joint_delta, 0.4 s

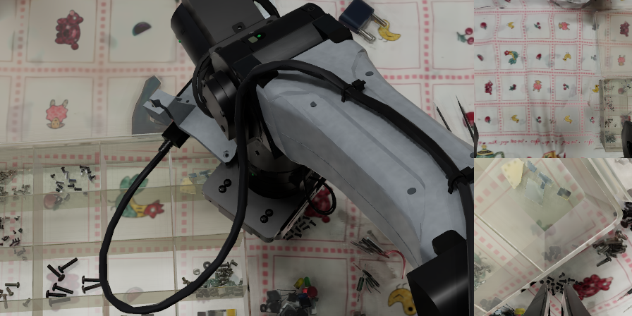R joints 28 101 66 -56 0 -22, 265 -89 40, -2 -1 -100, 77 -64 -1, 12. L joints 13 78 97 -84 5 12, 276 278 294, 45 1 -89, 0 -100 -2, 98. Camera 15 -52 825, 34 -1 -94, -4 -100 0

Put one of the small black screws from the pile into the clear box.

R494504484523502510501
